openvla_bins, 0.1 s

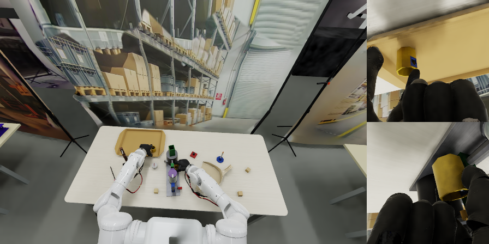R -48 360 1274, -76 47 46, 6 75 -66, 36, tips 8 -113 206, 12 -162 200, -3 -123 128, 10 -123 116, 29 -121 107. L -284 250 1340, 33 52 79, -23 -76 60, 52, tips -20 111 225, -13 173 207, -14 122 126, 0 125 114, 14 123 106. Camera 1255, 3 -66 -75

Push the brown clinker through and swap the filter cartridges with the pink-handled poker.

128 128 128 128 128 128 85 128 128 128 128 128 128 128 128 128 128 128 128 128 128 128 126 136 121 129 134 141 153 128 128 128 128 128 128 128 128 128 128 128 128 128 128 128
